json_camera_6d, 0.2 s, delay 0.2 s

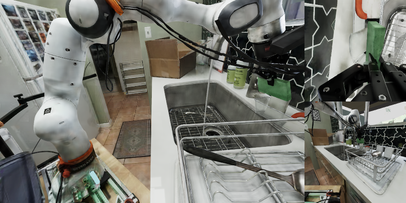R 437 -73 509, 47 78 41, -87 50 4, 6. Camera 626, -12 -89 -43
{"arm": {"position": [0.437, -0.073, 0.509], "rotation": [0.175, 0.378, -0.909, -0.868, 0.496, 0.040], "gripper": 0.006}}

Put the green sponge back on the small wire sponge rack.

{"arm": {"position": [0.446, -0.073, 0.512], "rotation": [0.177, 0.387, -0.905, -0.877, 0.480, 0.034], "gripper": 0.000}}
